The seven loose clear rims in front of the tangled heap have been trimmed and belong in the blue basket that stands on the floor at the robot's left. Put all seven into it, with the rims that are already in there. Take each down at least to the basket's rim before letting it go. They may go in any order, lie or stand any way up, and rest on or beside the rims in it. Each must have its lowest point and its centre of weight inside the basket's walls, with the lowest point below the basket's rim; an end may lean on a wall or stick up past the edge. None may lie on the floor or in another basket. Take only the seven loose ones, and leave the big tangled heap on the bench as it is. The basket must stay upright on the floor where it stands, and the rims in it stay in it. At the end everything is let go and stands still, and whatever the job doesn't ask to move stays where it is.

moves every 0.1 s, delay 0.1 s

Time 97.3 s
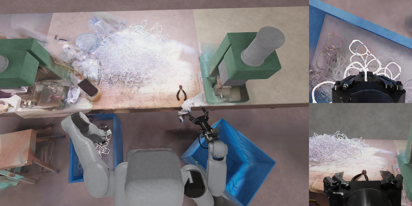C569 R569760340472522593596502528088e587768186 L386882306484599506550513414004e396716302

L489517505
L492514504
L492515504
L491515503
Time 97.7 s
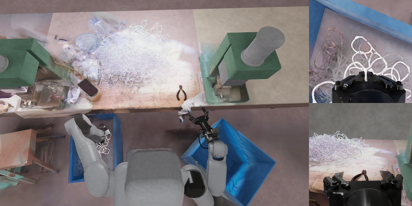C569 R569760340472522593596502528088e587768186 L381890308484598506550513414004e396724300

L493512504
L495510503
L497508503e497509495
L497507502e496508495
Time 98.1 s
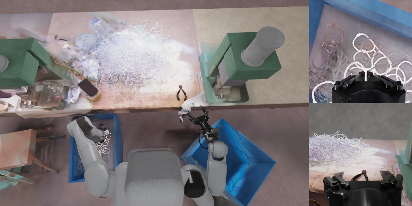C569 R569760340472522593596502528088e587768186 L379895309484598506549513414004e397729299

L496507502
L496507501
L498504501
L500503501500500501529
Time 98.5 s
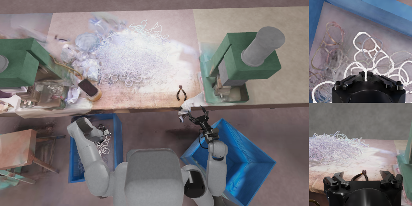C569 R569760340472522593596502528088e587768186 L377897309483598506550513414004e396731298

L501503501500500501529
L501502501500500500522
L500501501500500500507
hold
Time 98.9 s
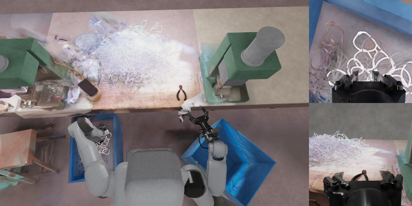C569 R569760340472522593596502528088e587768186 L377898309483598506549514414031e397732298

hold
hold
hold
hold
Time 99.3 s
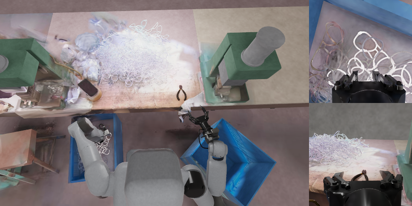C569 R569760340472522593596502528088e587768186 L377898310483598506549514414031e397732298

hold
hold
L500485500500500500540
L500470500500500500540
L498452501501500500537
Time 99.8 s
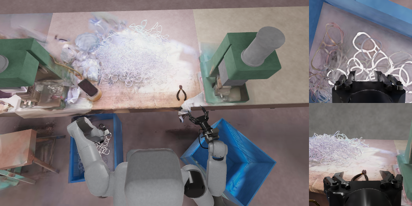C569 R569760340472522593596502528088e587768186 L378894309483598505550513414052e395728298

L499443500501500500519
L500439499500500500508e475440485
L501438499e474441478
L503446500
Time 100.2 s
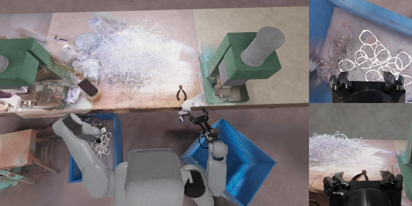C569 R569760340472522593596502528088e587768186 L376872309482598506549514414079e388707296

L503454502
L501466499
L500475499e487479481
L500487498e489490485
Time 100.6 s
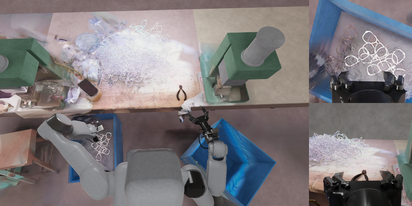C569 R569760340472522593596502528088e587768186 L377855310482598506549514414079e384691290

L502496501
L502499501
hold
hold
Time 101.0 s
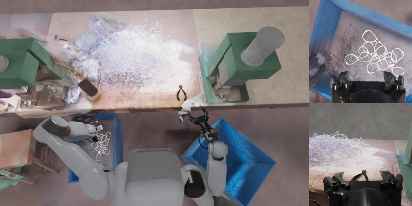C569 R569760340472522593596502528088e587768186 L377853309483598506549514414079e381689287

hold
hold
hold
hold
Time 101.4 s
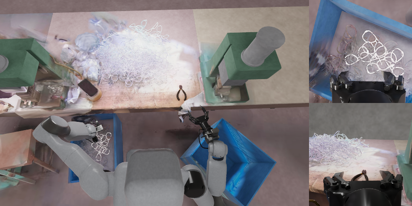C569 R569760340472522593596502528088e587768186 L377853309483598506549514414079e381689287

hold
hold
hold
hold
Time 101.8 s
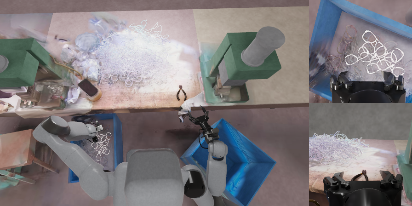C569 R569760340472522593596502528088e587768186 L377853309483598506549514414079e381689287

hold
hold
hold
hold
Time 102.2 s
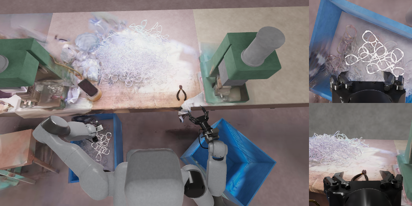C569 R569760340472522593596502528088e587768186 L377853309483598506549514414079e381689287

done
